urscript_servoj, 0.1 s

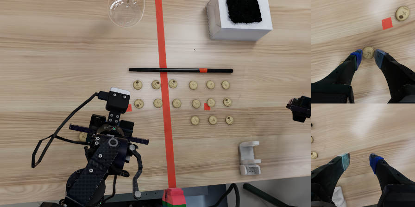R joints -9 50 -9 85 56 -16 -39, 275 -330 91, 48 -11 -87, -24 -97 0, 33. L joints -6 -36 45 87 -39 20 42, 247 148 30, 38 -9 -92, -24 -97 -1, 23. Camera 151 201 701, 20 -24 -95, -6 -97 23
servoj([-0.1574, 0.8810, -0.1604, 1.4914, 0.9770, -0.2825, -0.6841]) # right
rq_move(162) # right
servoj([-0.1015, -0.6227, 0.7807, 1.5246, -0.6873, 0.3543, 0.7253]) # left
rq_move(190) # left

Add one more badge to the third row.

rq_move(163) # right
servoj([-0.1343, -0.5668, 0.8370, 1.5446, -0.6332, 0.3734, 0.7626]) # left
rq_move(222) # left
